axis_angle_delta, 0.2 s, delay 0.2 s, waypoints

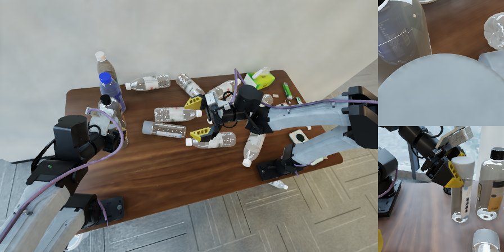R 187 10 215, 5 99 -10, 100 -5 1, 93. L 244 260 134, 71 -41 -58, -50 -87 0, 54. Camera -69 145 687, 43 -23 -87, -24 -96 13

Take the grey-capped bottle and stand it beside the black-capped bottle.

right position: 0.0 -0.1 0.0; rotation: -0.49 0.87 0.05 0.3; gripper: 9.4
left position: -0.2 0.1 -0.4; rotation: 0.75 0.61 0.24 0.8; gripper: 7.5
